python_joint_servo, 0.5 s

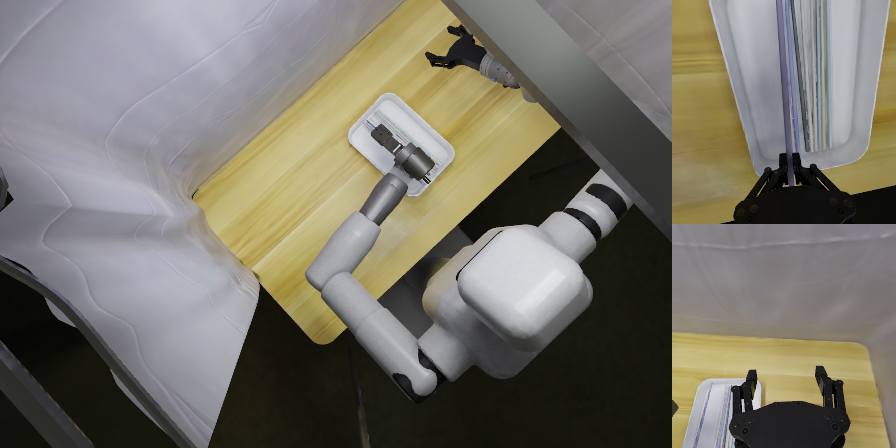R joints -9 65 14 -127 92 51 -35, 471 -325 332, 81 8 -58, 12 -99 2, 72. L joints -59 2 86 -83 -148 8 79, 311 -122 88, 2 -15 -99, 3 -99 15, 7. Camera 295 177 1457, 3 -3 -100, -68 -73 0
right.servo_j([-0.159, 1.130, 0.250, -2.214, 1.604, 0.890, -0.615])
right.gripper.move(0.072)
left.servo_j([-1.034, 0.039, 1.498, -1.444, -2.590, 0.140, 1.386])
left.gripper.move(0.007)

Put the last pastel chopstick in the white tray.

left.servo_j([-0.926, -0.025, 1.478, -1.301, -2.487, 0.167, 1.338])
left.gripper.move(0.000)
